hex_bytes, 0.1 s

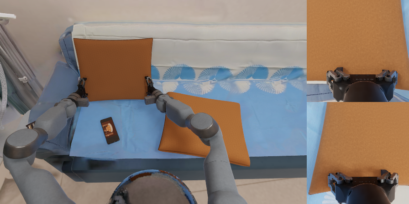R -46 901 861, -41 31 86, -2 -94 33, 96. L -427 882 822, 8 34 94, -4 94 -34, 96. Camera 1020, 1 79 61, 100 -2 0

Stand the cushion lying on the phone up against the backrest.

7EC7DB82080A7F67FB11C8068378258038137F7117
